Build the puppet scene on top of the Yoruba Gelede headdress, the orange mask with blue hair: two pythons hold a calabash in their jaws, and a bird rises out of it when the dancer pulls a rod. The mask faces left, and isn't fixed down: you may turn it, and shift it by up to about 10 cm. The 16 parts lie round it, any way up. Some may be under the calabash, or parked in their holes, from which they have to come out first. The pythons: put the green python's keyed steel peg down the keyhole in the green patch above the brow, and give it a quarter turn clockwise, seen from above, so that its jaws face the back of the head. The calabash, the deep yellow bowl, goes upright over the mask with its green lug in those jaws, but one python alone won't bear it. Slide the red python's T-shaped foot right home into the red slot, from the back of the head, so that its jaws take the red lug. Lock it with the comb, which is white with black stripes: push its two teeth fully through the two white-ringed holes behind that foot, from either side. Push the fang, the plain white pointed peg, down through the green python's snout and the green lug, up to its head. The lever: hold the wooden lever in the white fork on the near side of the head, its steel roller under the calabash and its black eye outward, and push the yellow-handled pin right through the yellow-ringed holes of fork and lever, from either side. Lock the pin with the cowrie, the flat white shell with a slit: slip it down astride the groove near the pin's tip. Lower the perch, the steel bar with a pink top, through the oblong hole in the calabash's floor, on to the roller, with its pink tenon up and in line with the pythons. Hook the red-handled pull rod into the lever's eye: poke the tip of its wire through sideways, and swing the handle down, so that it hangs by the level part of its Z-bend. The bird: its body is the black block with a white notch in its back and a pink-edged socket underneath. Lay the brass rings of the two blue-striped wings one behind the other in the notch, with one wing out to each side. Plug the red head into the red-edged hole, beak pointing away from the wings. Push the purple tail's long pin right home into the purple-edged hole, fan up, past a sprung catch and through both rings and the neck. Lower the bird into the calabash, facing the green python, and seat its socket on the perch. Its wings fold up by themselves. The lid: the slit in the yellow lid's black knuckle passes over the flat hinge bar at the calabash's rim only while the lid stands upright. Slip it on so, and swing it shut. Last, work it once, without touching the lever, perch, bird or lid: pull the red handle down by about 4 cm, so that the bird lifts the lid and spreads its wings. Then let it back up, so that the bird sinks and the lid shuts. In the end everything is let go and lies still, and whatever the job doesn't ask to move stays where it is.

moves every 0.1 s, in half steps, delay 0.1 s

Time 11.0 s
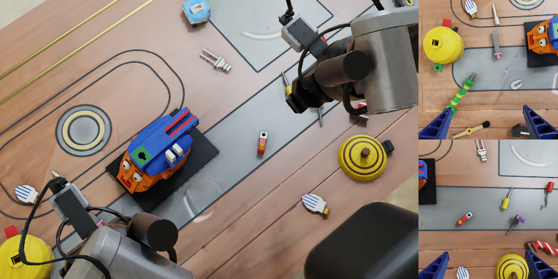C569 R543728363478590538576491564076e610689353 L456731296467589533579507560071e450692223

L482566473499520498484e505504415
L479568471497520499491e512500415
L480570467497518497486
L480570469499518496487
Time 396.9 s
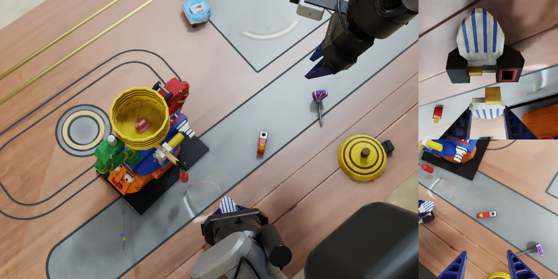C569 R546735373450587494531524592041e630694349 L511790322492587549401500485033e471761252

L501496502
L501496502
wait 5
L502506499500502500490
L504512501498504501490
L504516499
L501518497499504503490
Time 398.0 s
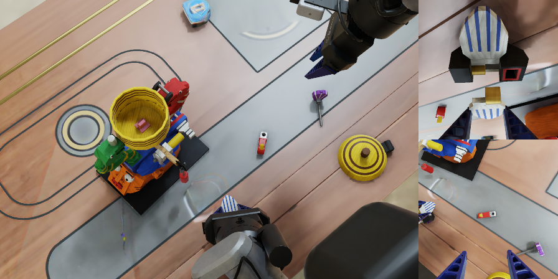C569 R546735373450587494531524592041e630694349 L512790322493587549401500486033e471761252

L501512497
L497508497
L497504499
L497504499
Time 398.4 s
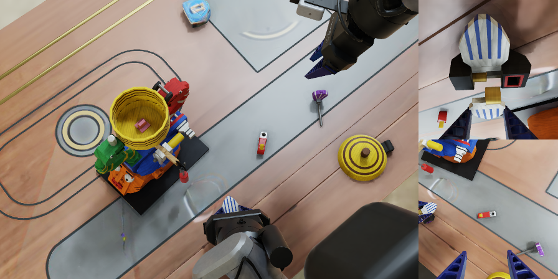C569 R546735373450587494531524592041e630694349 L513792322493587549401499488033e471762251

L497504499
L497504499
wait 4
L499502498
L499504498
L500506500
L500508500
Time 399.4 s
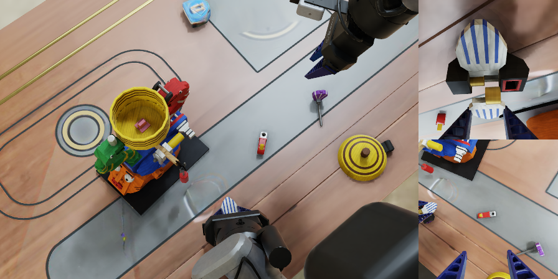C569 R546735373450587494531524592041e630694349 L512793322493587549401499488033e471762250

L500510500
L499512498e510514492
L500510500e512516491
L504510499
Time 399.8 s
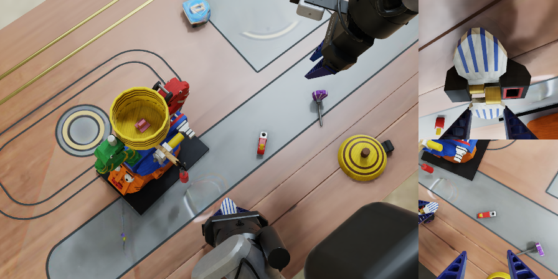C569 R546735373450587494531524592041e630694349 L512795322492587549401498488033e472763249

L503508501
L502510499
L502506499
hold
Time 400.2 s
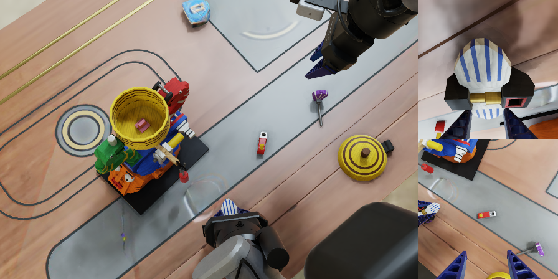C569 R546735373450587494531524592041e630694349 L512796322493587549401499488033e472765248

hold
hold
L500500500499498498514
L500500500499500498508
L502500499500500500506
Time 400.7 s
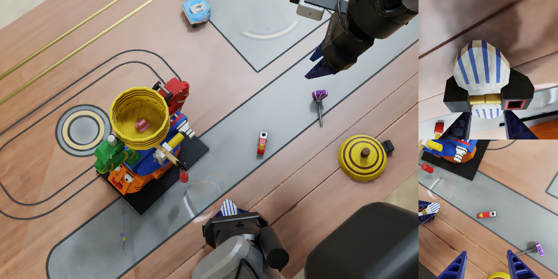C569 R546735373450587494531524592041e630694349 L512797322493587549401499488038e472765248

hold
hold
hold
hold
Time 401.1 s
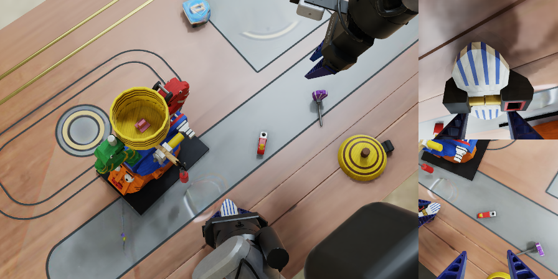C569 R546735373450587494531524592041e630694349 L512797322493587549401499487041e472765248

L502488495
L503480490
L503466486
L504460482
L503472490
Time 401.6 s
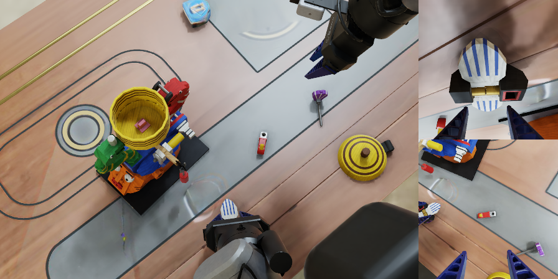C569 R546735373450587494531524592041e630694349 L513793319493587548401499487041e472764249

L496488499
hold
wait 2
L474490503501506502500
L451482505501514504500
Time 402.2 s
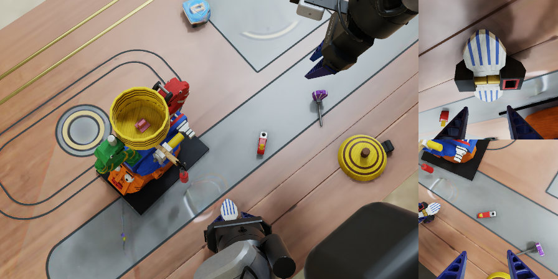C569 R546735373450587494531524592041e630694349 L512790318493587549401499489041e469760250

L433474509503514503500
L432474507505516502500
L429474509506516504500
L451484505503508503500e459456462
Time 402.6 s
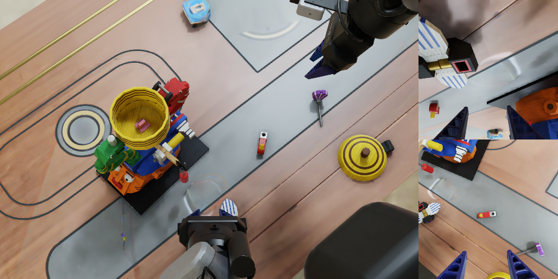C569 R546735373450587494531524592041e630694349 L500785320497586552400496502041e460754241

L451482505503508503500e462452459
L442476504504516505500
L427472505506516504500
L450482503505510502500
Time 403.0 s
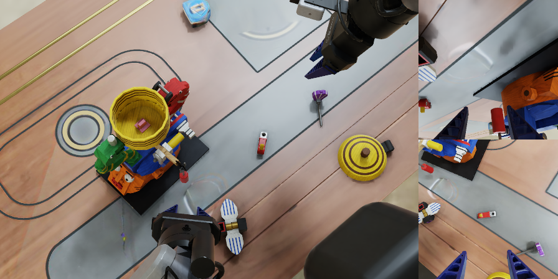C569 R546735373450587494531524592041e630694349 L489780321500584554401492512041e453746231

L449482501505510502500
L444476497506516504500
L425470498506514506500
L451482499503510503500
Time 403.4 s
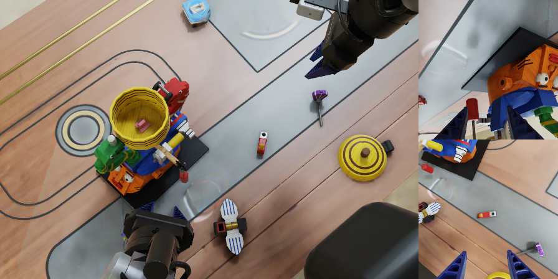C569 R546735373450587494531524592041e630694349 L479776321504582557403489523041e450740221

L451482494503510503500
L445474488506518506500
L427468486509516507500e499484456
L450480492505508502500e502496476
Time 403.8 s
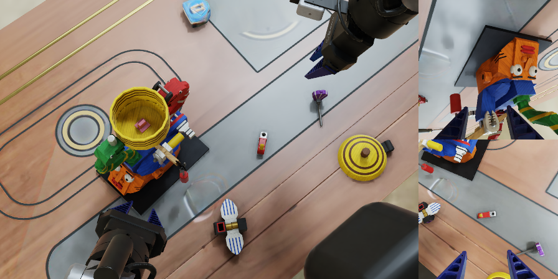C569 R546735373450587494531524592041e630694349 L468771319508580560408483534041e449736214

L454478485505510502500
L449472476509518507500
L432466471512518509500
L460482483505510502500
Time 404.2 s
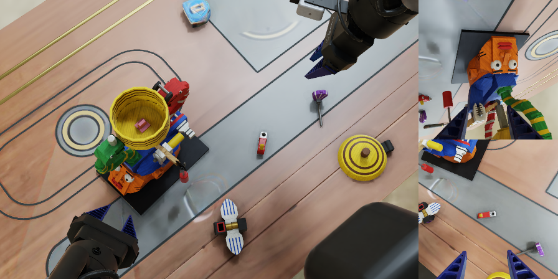C569 R546735373450587494531524592041e630694349 L459765315512577563413477545041e449733207

L460480478506508504500
L460472466509518507500
L442466457510518509500
L463480475506508504500
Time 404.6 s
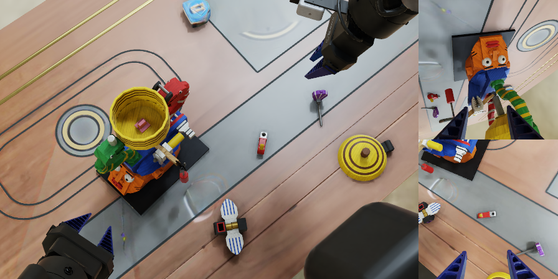C569 R546735373450587494531524592041e630694349 L451760309516574565421470553041e450732202

L468480471506508504500
L467474457508518505500
L453466447511518507500
L469480467508508504500
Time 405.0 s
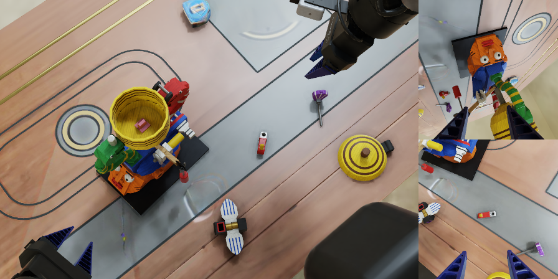C569 R546735373450587494531524592041e630694349 L444755302521571567429464560041e451731198

L473480465508508505500
L472474453509516507500
L462468443512516509500
L474478463508508505500
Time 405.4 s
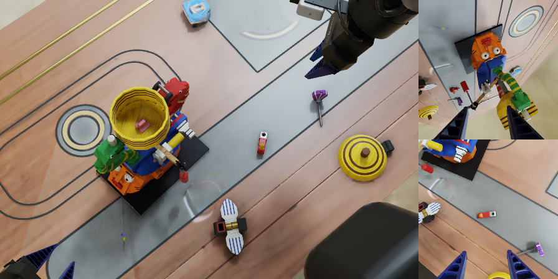C569 R546735373450587494531524592041e630694349 L439749293524568570438456565041e452731196

L489486474510512509500
L502490476512524517500
L522506501511524524500
L544522527510522526500
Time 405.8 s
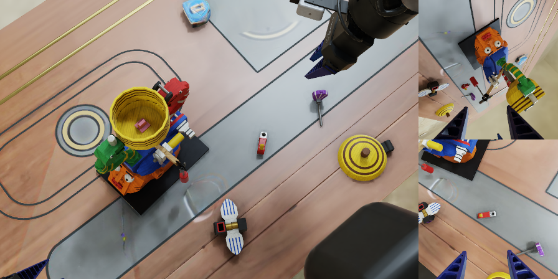C569 R546735373450587494531524592041e630694349 L437747288526565571451445568041e453732194

L559528538508524529500
L558530536506524530500
L535518521504516518500
L537518525505516515500
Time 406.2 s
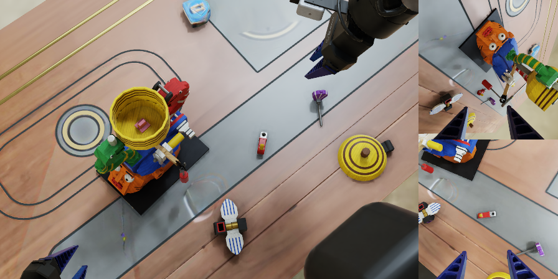C569 R546735373450587494531524592041e630694349 L447752295525566571474434571041e454737195

L545524535508520523500
L538516522504514516500
L538516522504514518495
L544522533507520525495
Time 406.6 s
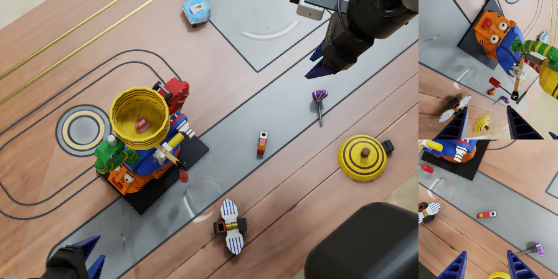C569 R546735373450587494531524592041e630694349 L454755300524567570491430570040e454739197

L539516524505516515500
L537516525506516517500
L544524533507522525500
L538516522504516516500
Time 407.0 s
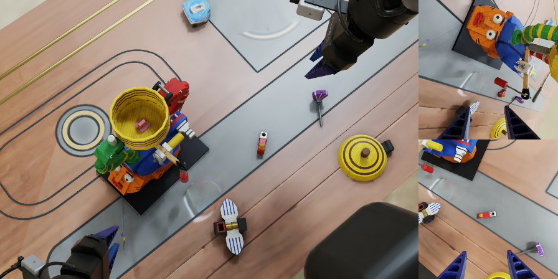C569 R546735373450587494531524592041e630694349 L461759305522568570510427567036e454741200

L537514525505516515500
L546522534506522523500
L540516524504516516500
L538516522506516517495
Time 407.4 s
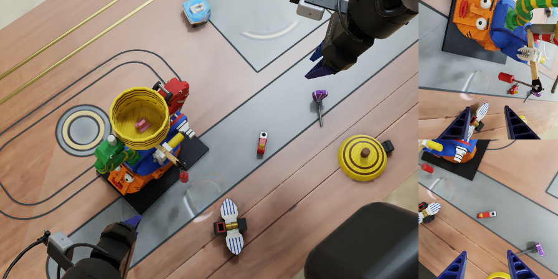C569 R546735373450587494531524592041e630694349 L470763310522568569529427563036e453743205

L546524532509520524495
L540516524504516516500
L539514524504516516500
L544522533506522523500
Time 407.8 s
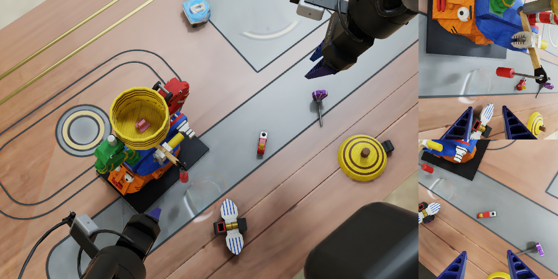C569 R546735373450587494531524592041e630694349 L476767316521569569545430556032e453745210

L540516522505518513500
L539514524504516516500
L546522534506522523500
L542516523504518516500
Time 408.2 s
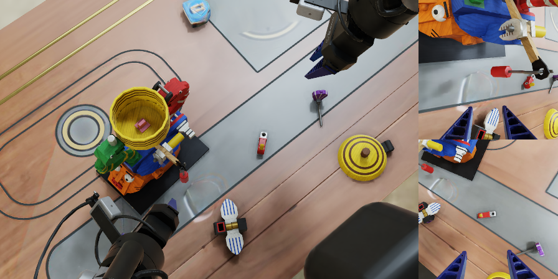C569 R546735373450587494531524592041e630694349 L484771321520569569561436547032e453747216

L538516522504516516500
L546522532506520523500
L540516522504516516500
L540518522504516516500
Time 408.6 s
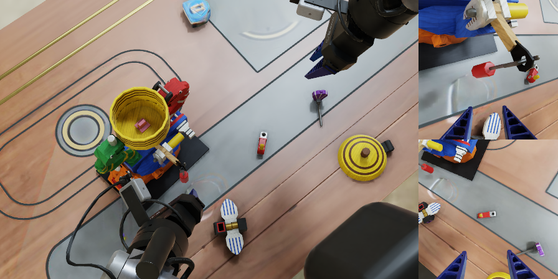C569 R546735373450587494531524592041e630694349 L492775327519570569575444536032e453749225

L546524532504522524500
L540518522501518515500
L534516524504516516500
L544524533504522524500
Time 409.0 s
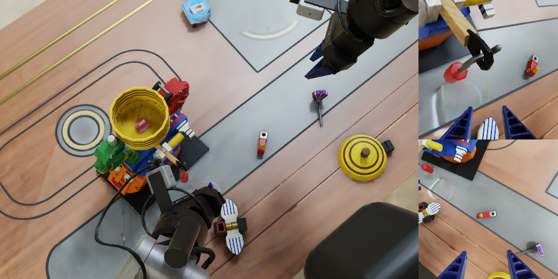C569 R546735373450587494531524592041e630694349 L499778332518571568585454525032e455750233

L540518522502516516500
L533516522504516516500e520512537
L543524531504522524500e526516548
L538518522503516514500
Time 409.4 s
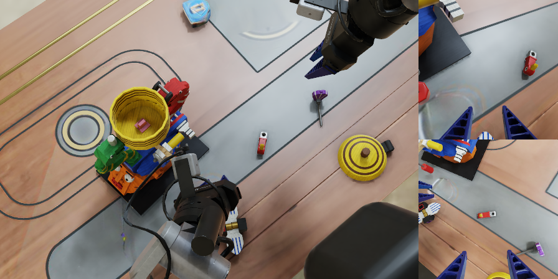C569 R546735373450587494531524592041e630694349 L507782337517571568593466512032e458751241

L536518523504516516500
L544526533504522524500
L540518522501516515500
L528514520502512512500
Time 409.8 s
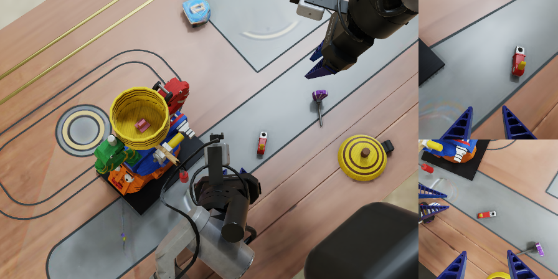C569 R546735373450587494531524592041e630694349 L515786342517572568598479498032e463753250

L530518525504516516500
L539518524502518516500
L518510515502508510500
L515508512503506508500
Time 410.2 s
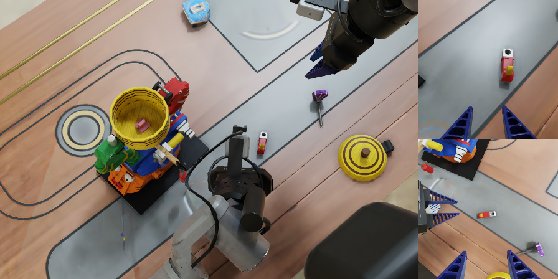C569 R546735373450587494531524592041e630694349 L521789346517572567599489488032e466752256

L517510513502508510500
L522510513501510508500
L515508512502508506500
L512506509502506506500
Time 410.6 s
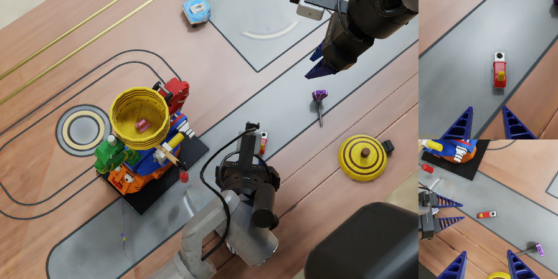C569 R546735373450587494531524592041e630694349 L524791349516572567598494482032e468752259

L512504509502504506500
L512506509500504506500
L512508509500506506500
L509504507
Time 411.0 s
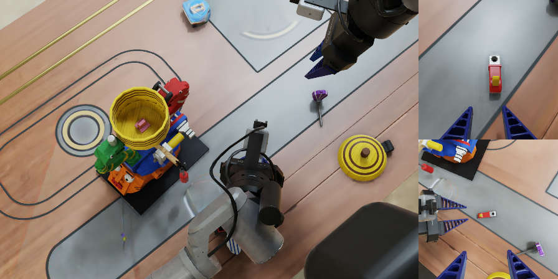C569 R546735373450587494531524592041e630694349 L527792350515572567598499479032e470752261

L503502503
hold
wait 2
L506506506
L511514513498498501500
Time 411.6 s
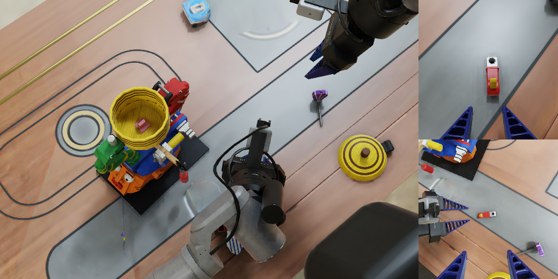C569 R546735373450587494531524592041e630694349 L527793351515572567598500478032e471752262

L513522519
L512524521496498499500
L508520516
L507516512
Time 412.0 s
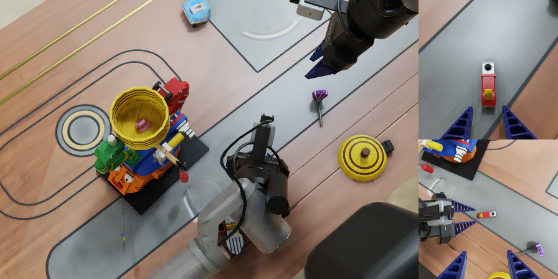C569 R546735373450587494531524592041e630694349 L530797354515574566598499479032e474753265

L504514511
L504514511
L503512509
L502508506
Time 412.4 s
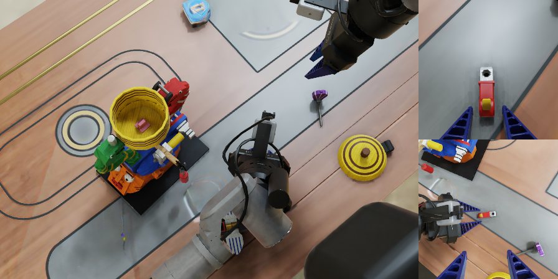C569 R546735373450587494531524592041e630694349 L530799357515574566598499479032e476753266

L502508506
L503510508
L503508508
L501504504500498500469e500492506
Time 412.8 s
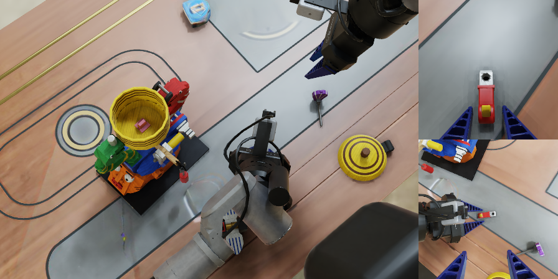C569 R546735373450587494531524592041e630694349 L531801358515574566598499479032e477753266

L501502502500498500469e498490505
L498502501498500501482
L497502499498500501486
L497502499500500500486
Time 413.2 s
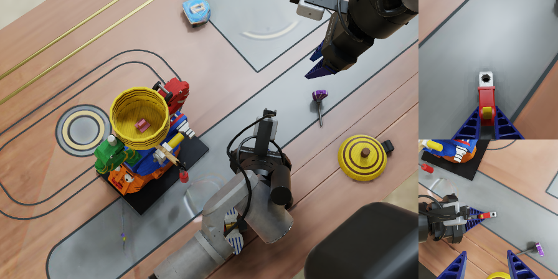C569 R546735373450587494531524592041e630694349 L531801358514574566598499479015e477752267

L497502499500500500486
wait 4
L500484500
L500468500
L498442488500496494490
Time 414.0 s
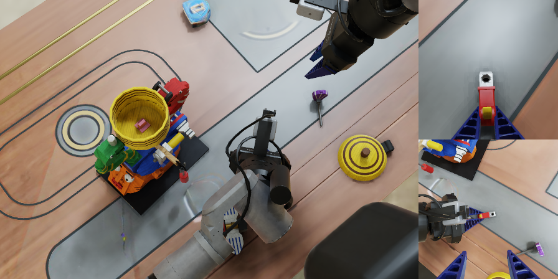C569 R546735373450587494531524592041e630694349 L531800358514575565598499479015e476751267

L494430472496494489490
L491444452494490483490
L489464440493486479490
L490484442491488482490
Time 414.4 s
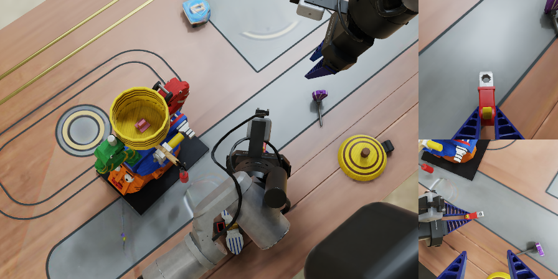C569 R546735373450587494531524592041e630694349 L529789351517576563598489486015e472749265

L488482445491488482490
L488480436490484478490
L488484445493486479490
L488484445490486478490
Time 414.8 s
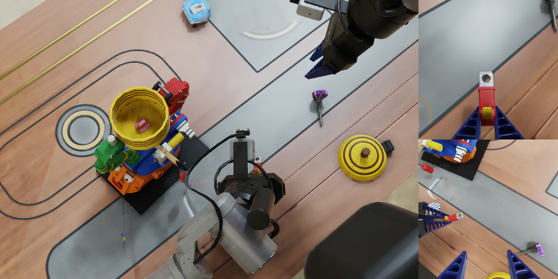C569 R546735373450587494531524592041e630694349 L527786338522577559597475497015e466751257

L483482436487482475490
L486486461492488484490
L487488464489488483490e493514469
L485486452485482476490e492516460
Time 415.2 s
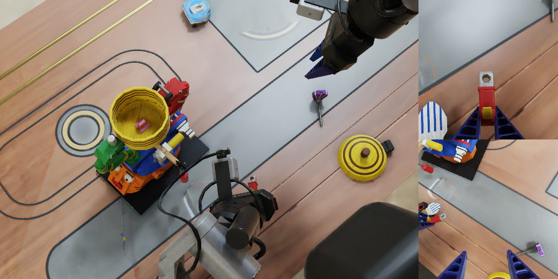C569 R546735373450587494531524592041e630694349 L524784328528578555592461509015e462753249

L478484444482478475490
L478484444482480475490
L477484449482480475490
L476486451480478475490
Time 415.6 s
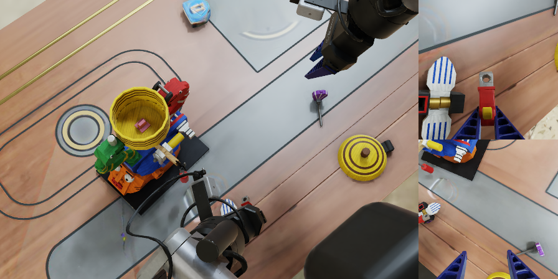C569 R546735373450587494531524592041e630694349 L521781316535580549580447528015e460754240

L477486453480478475490
L475488456478478476490
L477490459477478477490
L476490462477478477490
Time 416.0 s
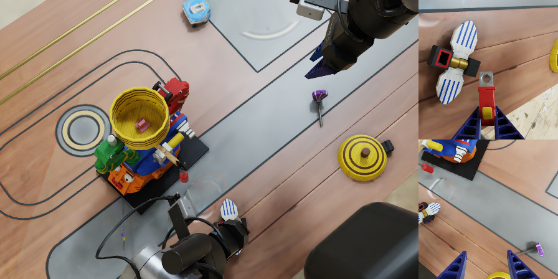C569 R546735373450587494531524592041e630694349 L517779306543580542564440548015e457754231

L475492466477478478490e486482461
L476494470475478479490e484478463
L478494476475478479490
L479494478475478479490
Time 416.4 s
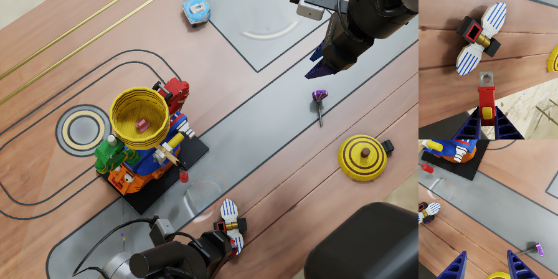C569 R546735373450587494531524592041e630694349 L512777299550579535546441567015e455751224

L481496482474480480490
L480496486472480482490
L483498493472478482490e489480498
L485498499472478482490e487478500
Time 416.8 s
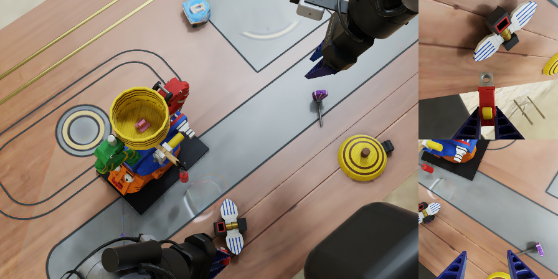C569 R546735373450587494531524592041e630694349 L509776295556578528527451583015e454750221

L489502506471480485490
L491504512471480485490
L496506525470482483490
L498508537470482483490
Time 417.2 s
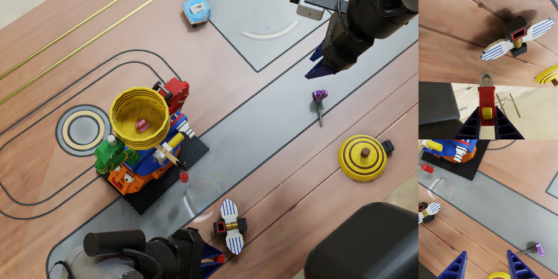C569 R546735373450587494531524592041e630694349 L507777296562576520509468594015e453747224

L504510547472482487490e500486553
L506510547477486489490e499484551
L505510543482488492490
L503506525490494495490
